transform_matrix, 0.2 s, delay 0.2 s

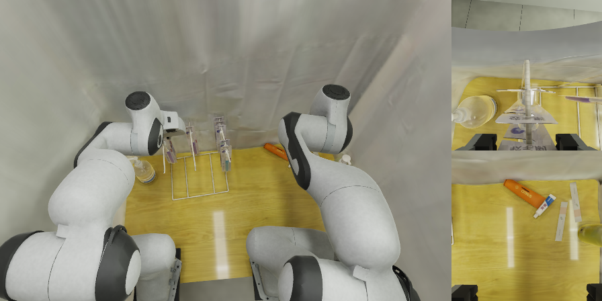R 329 -348 347, -2 0 -100, 3 -100 0, 78. L 422 183 306, 17 1 -98, 10 -99 0, 44. Camera -91 -42 1126, 48 -2 -88, -5 -100 -1
right matrix: 0.999 0.026 -0.021 0.329 0.026 -1.000 -0.005 -0.348 -0.021 0.004 -1.000 0.347; gripper: 0.078
left matrix: 0.980 0.101 0.173 0.422 0.101 -0.995 0.013 0.183 0.173 0.005 -0.985 0.306; gripper: 0.044

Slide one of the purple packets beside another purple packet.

right matrix: 0.999 0.027 -0.020 0.329 0.027 -1.000 -0.004 -0.348 -0.020 0.004 -1.000 0.347
left gripper: 0.037
